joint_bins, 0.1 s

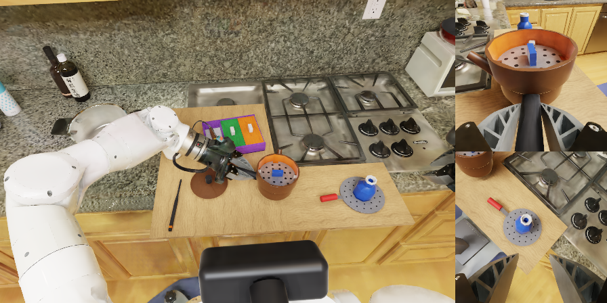R joints 136 -39 -125 -108 56 34 68, 315 -420 230, 44 18 -88, 68 -71 19, 38. L joints -6 -57 28 -70 -75 -8 -65, 444 -38 73, -22 -83 -52, -97 24 2, 21. Camera -21 27 722, 65 -1 -76, -4 -100 -3

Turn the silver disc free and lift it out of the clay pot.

128 128 128 128 128 128 128 115 129 128 128 129 128 127 129 0
